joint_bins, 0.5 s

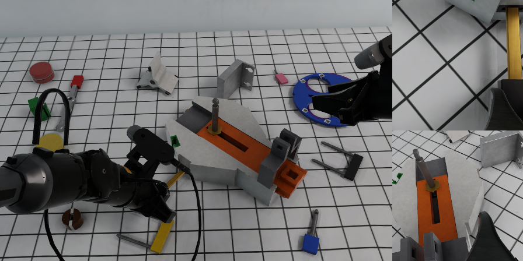R joints 0 92 -56 76 39 -90, 409 -153 180, 56 63 -53, 65 -74 -19, 41. L joints -25 99 -44 -28 12 44, 328 125 30, 39 -32 -86, -66 -75 -2, 24. Camera 17 48 581, 64 1 -77, -1 -100 -2

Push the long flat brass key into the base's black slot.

128 128 128 128 128 128 104 123 141 107 147 134 105 52
